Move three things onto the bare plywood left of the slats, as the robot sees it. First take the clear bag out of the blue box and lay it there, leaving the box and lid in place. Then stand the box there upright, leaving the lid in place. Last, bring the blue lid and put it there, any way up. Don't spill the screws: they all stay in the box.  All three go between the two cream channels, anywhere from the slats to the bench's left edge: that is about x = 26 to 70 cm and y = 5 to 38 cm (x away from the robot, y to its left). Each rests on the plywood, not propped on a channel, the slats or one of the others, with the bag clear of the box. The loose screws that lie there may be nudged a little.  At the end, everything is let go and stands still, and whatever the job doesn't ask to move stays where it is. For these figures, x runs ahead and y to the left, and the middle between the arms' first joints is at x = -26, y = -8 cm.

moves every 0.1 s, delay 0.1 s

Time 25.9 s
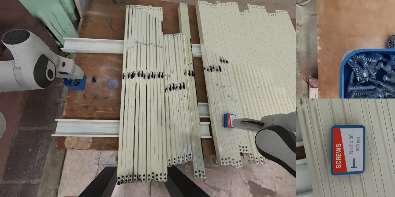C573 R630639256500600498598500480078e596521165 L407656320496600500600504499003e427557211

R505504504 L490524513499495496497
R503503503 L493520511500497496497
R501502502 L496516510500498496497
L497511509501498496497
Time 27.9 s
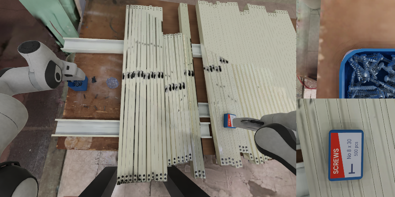C573 R631640257500600499598500480078e596522167 L403672324499600499600501504003e424570217

hold
hold
hold
hold
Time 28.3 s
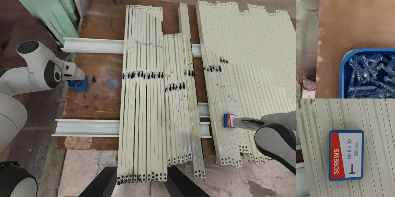C573 R631640257500600500598500480078e596522167 L403672324500600500600500503003e424571217

hold
hold
R501509506 L501500499499500500539
R503519514 L501500499499500500539
R505532520500501499500 L500494498499500500531
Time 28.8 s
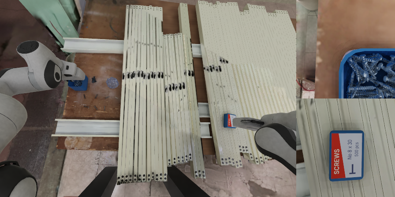C573 R630640258499600500598501480078e597522169 L404672324500600500600500503032e424571217

R507544526 L499486497500499500509
R509546527 L498481497
R509544524 L497467494
R508539521 L497454490
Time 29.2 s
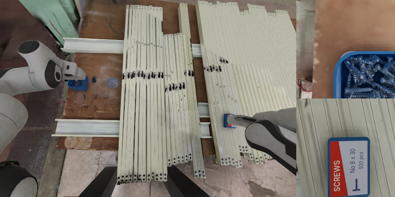C573 R631650262500600500598500478078e597525176 L404671325501600501600499503040e424570217

R508535517 L497445486
R507526514 L497452482497499500500
R506521512 L497457475496500500500
R506516510 L497464470496500500500
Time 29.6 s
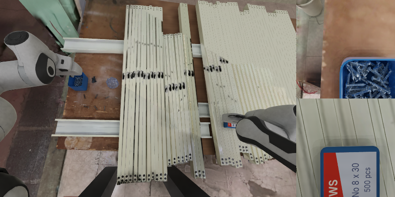C573 R631658264500600500598500478078e598528184 L404659326501600503600499503040e424564215

R506514509 L496469469496500501500
R506512508 L496471469496500501500
R506512507 L496474470496500501500
R506511507 L496476472496500501500
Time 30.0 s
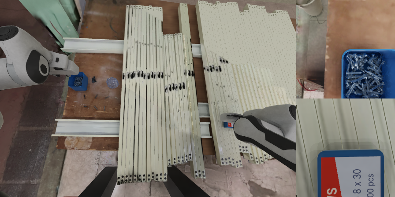C573 R631659265500600500598500478078e598529186 L404652323501600503600499503040e424558211

R506511507 L496479473496500501500
R506510507 L496481475496500501500
R505510507 L496483476496500501500
R505512507 L496485478496500501500
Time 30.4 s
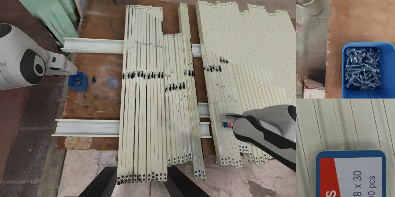C573 R631660265500600500598500478078e599530187 L404649320501600502600499503040e424555209

R505514507 L496488480496500501500
R506514506500499500495 L495489481497500501500
R506512506500499500495 L495490482497500501500
R507510506500499500491 L496491482497500501500
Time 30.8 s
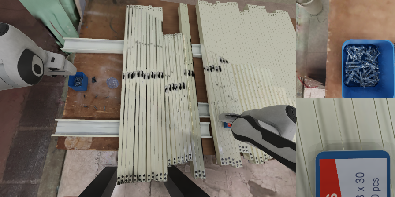C573 R631662265500600500598500478070e599531188 L403648320502600502600498503040e424553208

R507508507500499500491 L496491483497500501500
R506507507500499500491 L497491485497500501500
R505507506500500500491 L497493489
R503506504500500500491 L499496493
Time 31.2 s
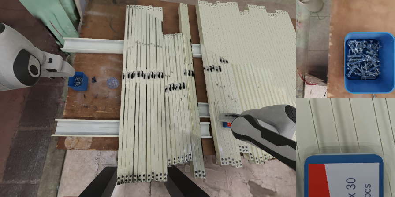C573 R632663266500600500598500479053e599531189 L402646316502600500600498503040e424552207

R502504502500500500491 L500500497
R501503500500500500495 L501503500
R500503499500500500495 L501503502
R500503499500500500495 L500502503
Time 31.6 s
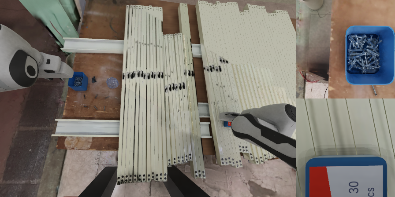C573 R633663267500600500598500479053e600532190 L403646315501600499600499503040e425550206

R500503499500500500506 L500502504
R500503499 L499501504
R500503499 L499501504
R500503499 L499501504
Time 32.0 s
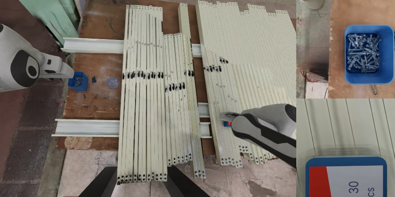C573 R633663267500600500598500479053e600532190 L403646315501600499600499502040e425550206

R500503499 L499502504
R500503499 L499502504
R500503499 L499502504
R500503499 L500502504
R500503499 L500501503
R499503499 L500501502
R499503499
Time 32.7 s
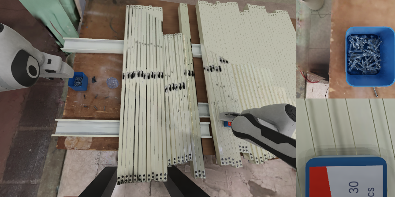C573 R633663267500600500598500479053e600532190 L402646315501600499600499502040e425551206

R499503498
R499503498
R499503498
R498493499
R497482499
R490472500499496500500
